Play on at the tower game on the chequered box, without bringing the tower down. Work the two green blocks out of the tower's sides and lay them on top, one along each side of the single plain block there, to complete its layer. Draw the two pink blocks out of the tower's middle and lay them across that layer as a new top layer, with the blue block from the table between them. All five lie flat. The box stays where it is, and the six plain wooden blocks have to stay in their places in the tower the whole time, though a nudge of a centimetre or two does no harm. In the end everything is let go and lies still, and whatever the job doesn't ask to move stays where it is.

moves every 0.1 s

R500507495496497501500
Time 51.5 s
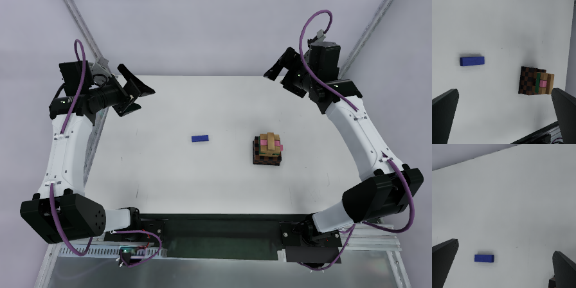C561 R552642392473548584585553497092 L445644371544551574569428510092

R501514490492494503500
R500526481486490505500
R500536475482487506500
R499533477484489505500
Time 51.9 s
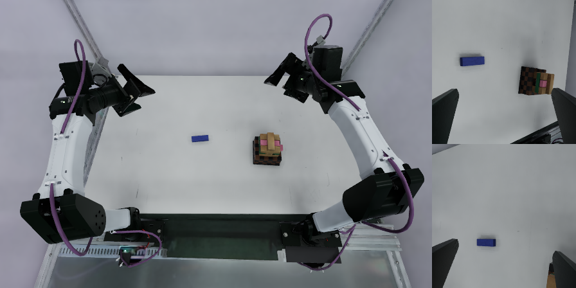C561 R553648387466555576583556496092 L445644371544551574569428510092

R496535475483486506500
R495536475482484507500
R496540474480482508500
R496543475478482508500
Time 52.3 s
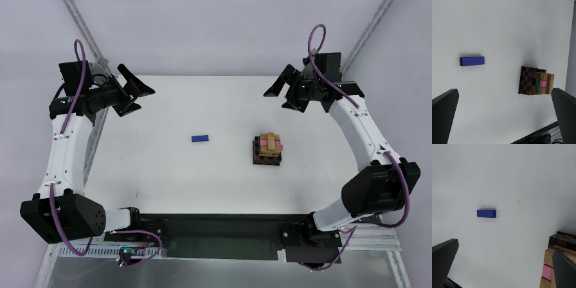C561 R553659382455565561580560495092 L445644371544551574569428510092

R495532479483485507500
R494526480485485507500
R495518483488486507500
R496515486488486507500
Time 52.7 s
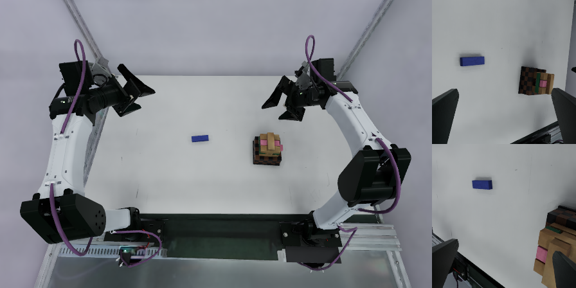C561 R552669377446572543577563492092 L445644371544551574569428510092

R497509490491489506500
R497504493495491505500
R498499494499493504500
R498497496501495504500
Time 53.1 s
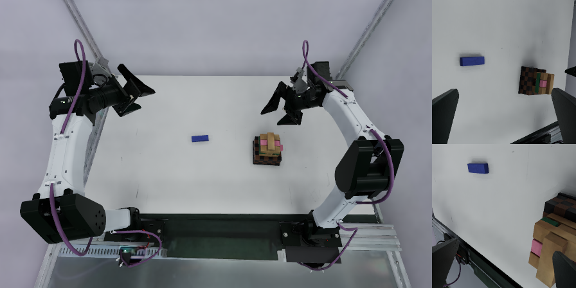C561 R551674375441574534576564492092 L445644371544551574569428510092

R499500498500496504500
R499503497499496504500
R500507497498496504500
R500508497498496503500
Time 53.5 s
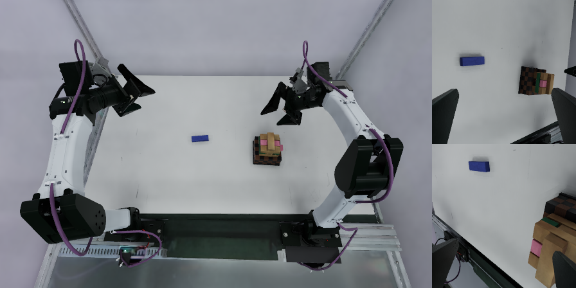C561 R551674375440573533576565493092 L445644371544551574569428510092

R500506496498497503500
R499503497499497503500
R499501497500497503500
R499500497500497503500
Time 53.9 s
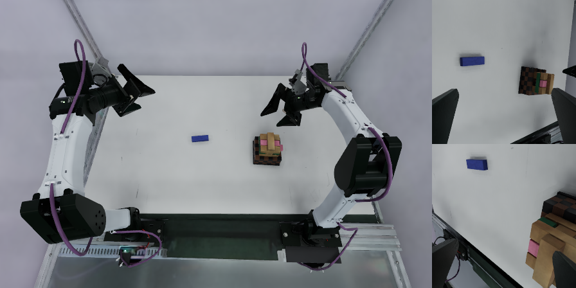C561 R551676374440573531576565493092 L445644371544551574569428510092

R499500497500498503500
R499500498500498503500
R500500498500498503500
hold
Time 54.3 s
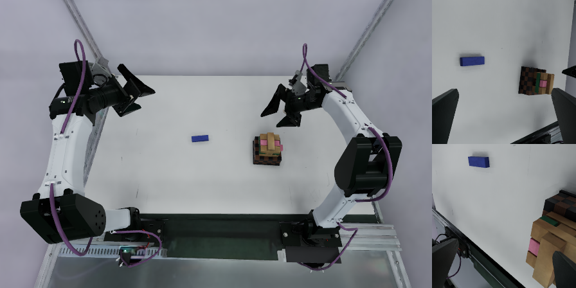C561 R551676374438572530574567494092 L445644371544551574569428510092

hold
hold
hold
hold
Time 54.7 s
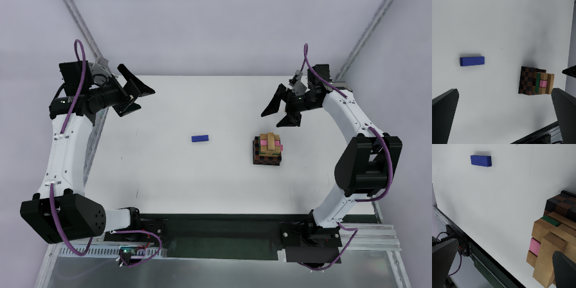C561 R551676374437571530574567495092 L445644371544551574569428510092

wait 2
R502507503500501501500
R504514505500501503500
R507520506501501506500
R509522508502501507500
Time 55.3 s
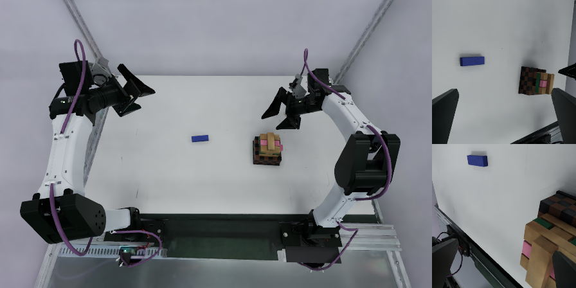C561 R553681374435570529572569492092 L445644371544551574569428510092

R508518507504500508500
R506512507505499508500
R503508505506499506500
R502506504505499504500
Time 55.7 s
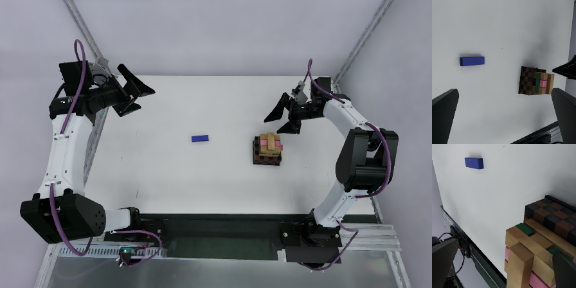C561 R555687374431566530567574492092 L445644371544551574569428510092

R501506503504499502500
R500502504504499501500
R501502503503499500500
R502504502
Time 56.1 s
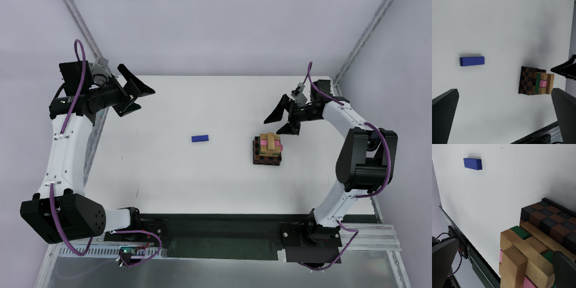C561 R555689374430565531566574494092 L445644371544551574569428510092

R503506500
R503507500
R502505500
R501501502
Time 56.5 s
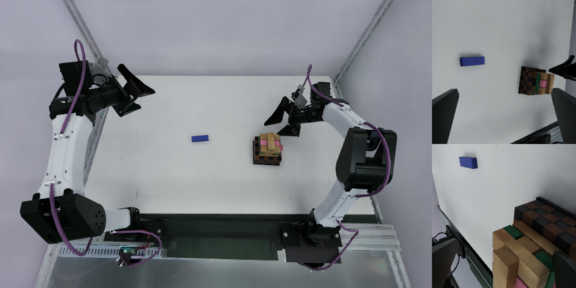C561 R556691373430565530567574494092 L445644371544551574569428510092

R501499502
R501498502
R501498502
R500498502
R500498502
hold
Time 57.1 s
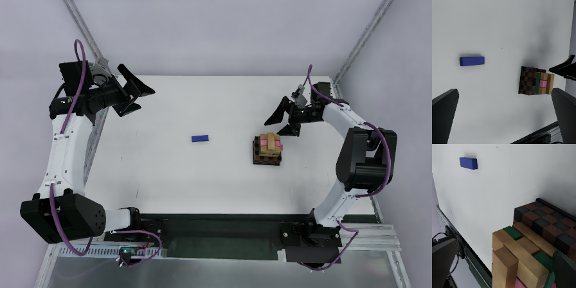C561 R556691374430565531567575495092 L445644371544551574569428510092

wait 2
R500500498499500501500
R500500496498500501500
R500500492496500501500
R500501489493500502500
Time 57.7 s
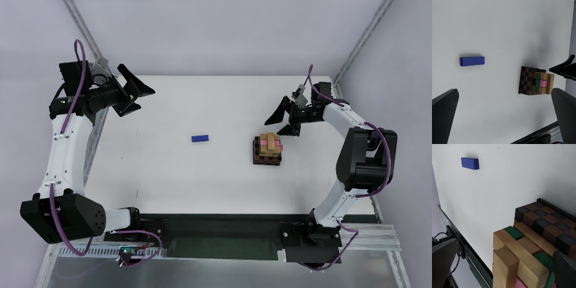C561 R556690374430564531566575495092 L445644371544551574569428510092

R500502485491500502500
R499502483490500502500
R499503482489500501500
R498502481489500501500
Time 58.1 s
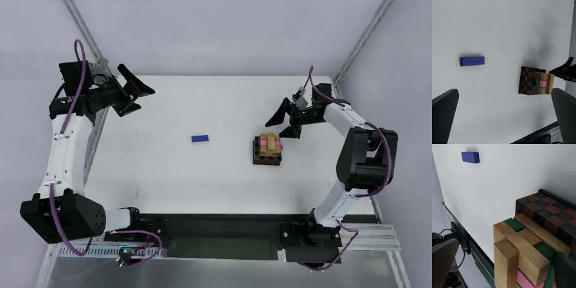C561 R556691371429565527565575490092 L445644371544551574569428510092

R497503480489500501500
R495502480489499501500
R495503479488499500500
R494502478488499500500
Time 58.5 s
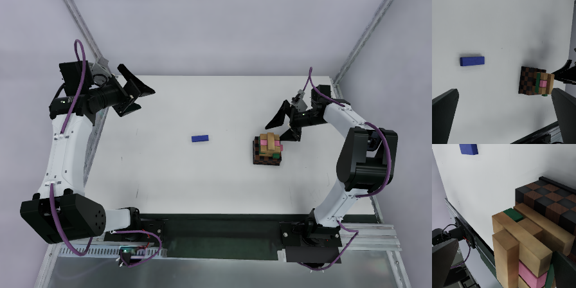C561 R556691368429566523565575485092 L445644371544551574569428510092

R500502483490501500500
R506502488492503500500
R510501492494504500500
R514500494494505500500
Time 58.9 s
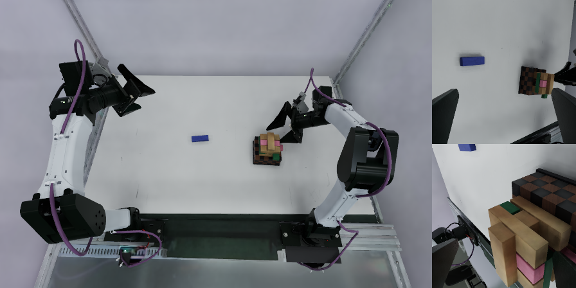C561 R558691367429567522564575481092 L445644371544551574569428510092

R513492493498504497500
R510484490501502495500
R505479490505500491500
R503474491508500487500
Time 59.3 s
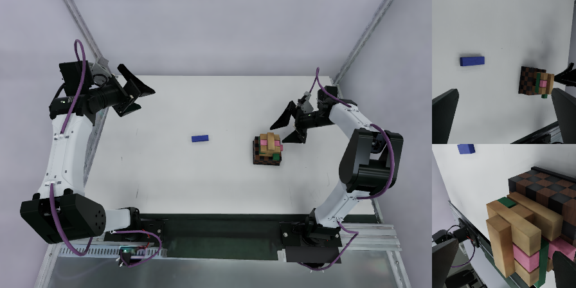C561 R561689366431568525565574481092 L445644371544551574569428510092

R501479495511501481500
R498486498512503477500
R495494500512504474500
R495498504513506472500
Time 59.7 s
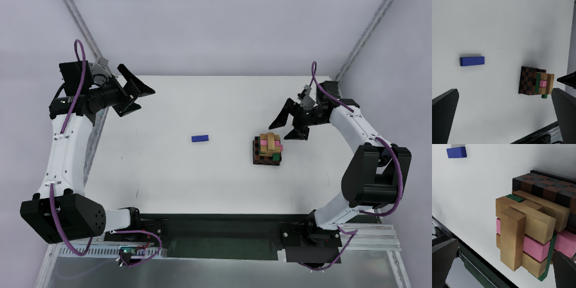C561 R559685365443575533577563491092 L445644371544551574569428510092

R499497509515507472500
R502495513517509471500
R503494514518510471500
R503493515519510471500
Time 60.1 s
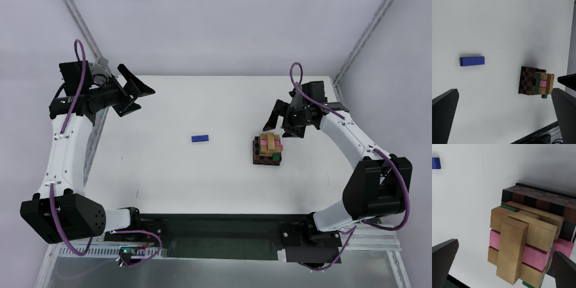C561 R556685366462581544590543497092 L445644371544551574569428510092

R504492515520510472500
R506490517520511472500
R508489517521511472500
R508486518522512472500
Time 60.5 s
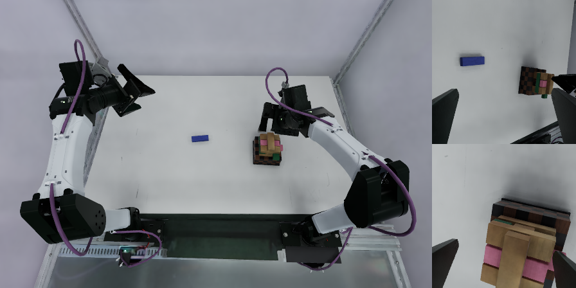C561 R553686368482580557598521501092 L445644371544551574569428510092

R509486517521511472500
R511484518519510471500
R512484518515508469500
R513487518510507468500
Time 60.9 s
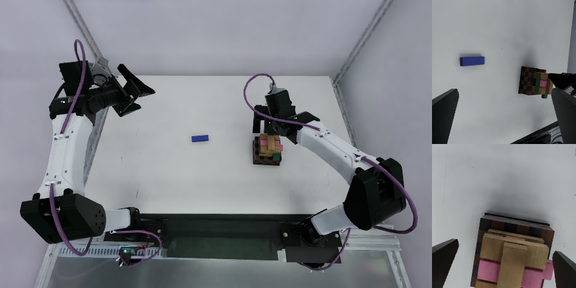C561 R552686371502575566600497501092 L445644371544551574569428510092

R512488518507506466500
R512485517506506466500
R514484512505506465500
R515484509505506465500
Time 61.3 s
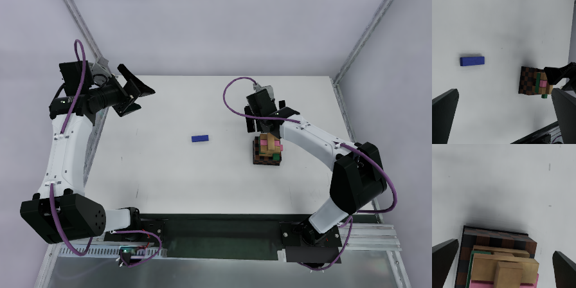C561 R552687376521570568595470501092 L445644371544551574569428510092

R515486507504505464500
R514486505504505464500
R512485504504505463500
R510484502504505463500
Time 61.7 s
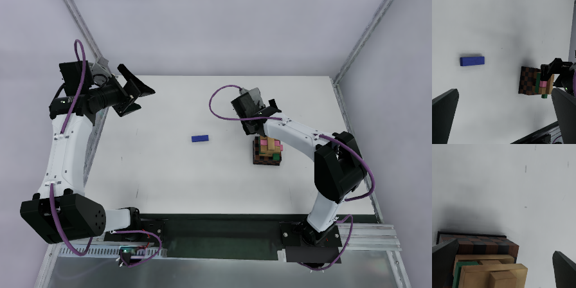C561 R553690378540562567583444502092 L445644371544551574569428510092

R509486499505504470500
R508487496506504477500
R508486495506504484500
R507487495507504488500
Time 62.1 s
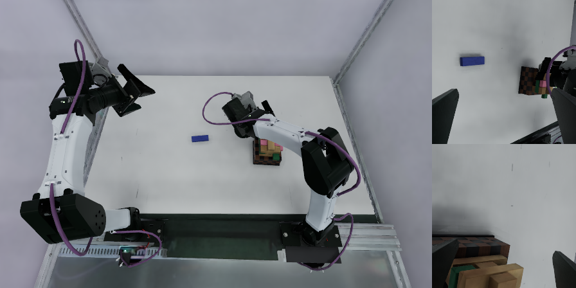C561 R553691378549555568573432502092 L445644371544551574569428510092

R505492494506504490500
R503494493505503491500
R503497492505503492500
R503498491505504492500
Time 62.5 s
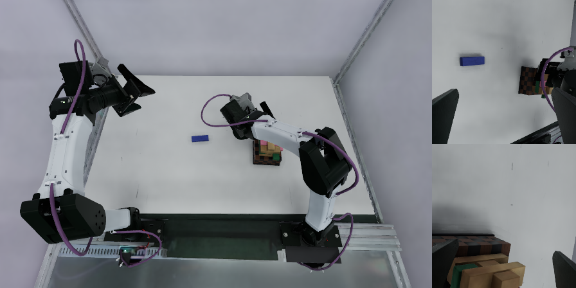C561 R552692377550554568572430503092 L445644371544551574569428510092

R505496493505504493500
R505494495506504493500
R506492495506504493500
R507491495506504493500
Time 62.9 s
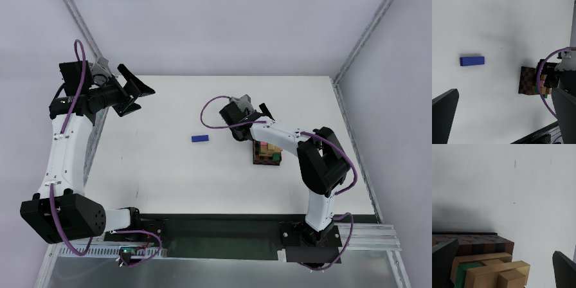C561 R552693376550554568571430503092 L445644371544551574569428510092

R506490496506504493500
R506490496506504493500
R506491496505503493500
R506492497504503494500
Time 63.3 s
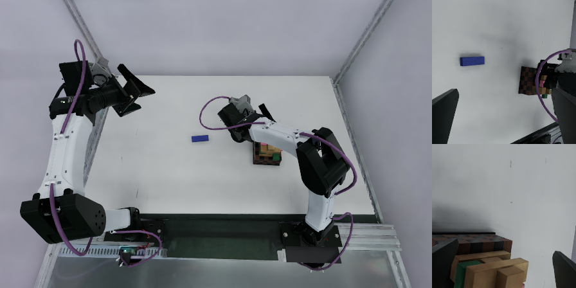C561 R552692375553550569570428499092 L445644371544551574569428510092

R507494498502502495500
R506495500501502497500
R503497500
hold
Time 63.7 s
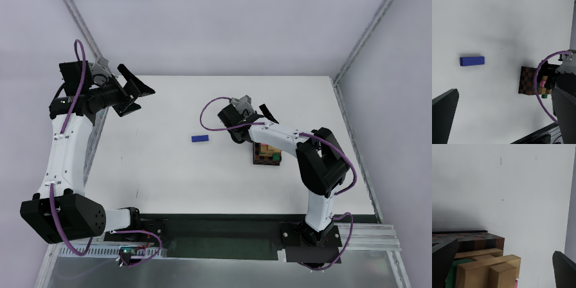C561 R553690375556547568567426497092 L445644371544551574569428510092

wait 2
R499500502
R499499502
R498499502
R498499502
R498499502
R498499502
R498499502
R499499499499499500500
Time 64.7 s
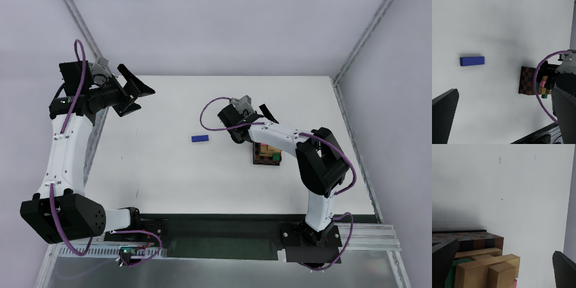C561 R554690375556547568567426497092 L445644371544551574569428510092

R501500497498499498500
R501500494497498496500
R501500491495498495500
R500499488494497494500
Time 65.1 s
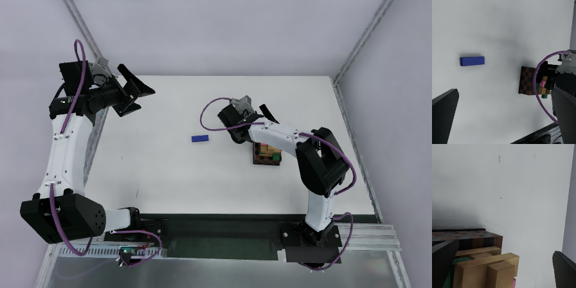C561 R554690374556547568566425498092 L445644371544551574569428510092

R499499486494497493500
R497499486494496493500
R498498487494496493500
R499498487494496493500
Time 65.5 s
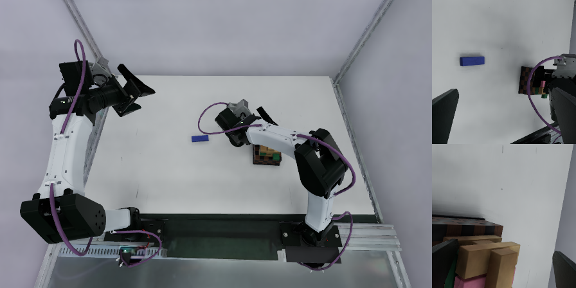C561 R553691371556548567562422504092 L445644371544551574569428510092

R499498487494496493500
R499498486494496493500
R499498486493496493500
R497498487495496494500
